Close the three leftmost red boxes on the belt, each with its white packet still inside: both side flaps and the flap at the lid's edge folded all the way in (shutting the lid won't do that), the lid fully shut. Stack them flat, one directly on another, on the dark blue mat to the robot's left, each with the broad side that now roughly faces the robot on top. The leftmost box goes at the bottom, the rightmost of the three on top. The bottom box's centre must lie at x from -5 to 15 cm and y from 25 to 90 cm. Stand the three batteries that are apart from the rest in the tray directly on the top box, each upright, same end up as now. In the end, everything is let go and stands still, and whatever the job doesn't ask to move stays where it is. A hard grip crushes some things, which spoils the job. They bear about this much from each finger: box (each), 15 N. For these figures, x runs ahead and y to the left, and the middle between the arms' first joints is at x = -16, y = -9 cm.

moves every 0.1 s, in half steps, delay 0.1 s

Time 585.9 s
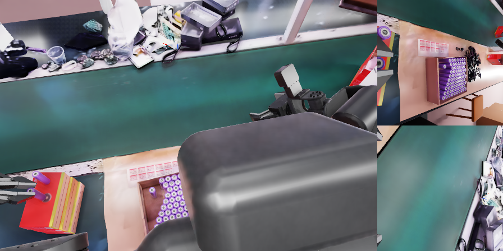C561 R552677369454571553576500565107e624634274 L400664298578561514518500402019e386585233

L500500498500500500512
L500500500
hold
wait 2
L500488500
L500476500
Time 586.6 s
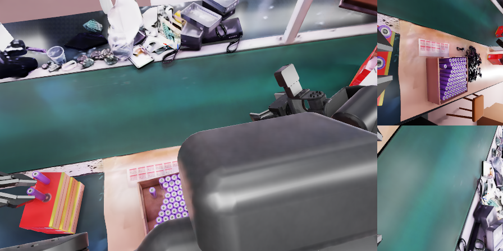C561 R552677369454571553576500565107e624634274 L400664298578561514518500402033e386584233

L500474500
L500476502
L506474501500500502500
L510470502499498506500
L512468502499498508500
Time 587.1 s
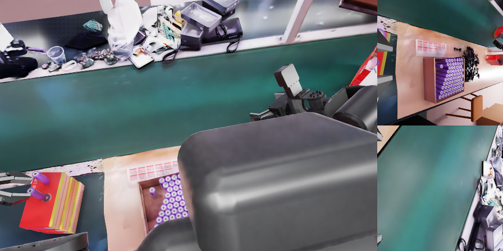C561 R552677369454571553576500565107e624634274 L401658298576563515519500402033e387578232

L512468502499498506500
L514468503499498506500
L514468503499498506500
L514466503499500508500
L512468502499500508500
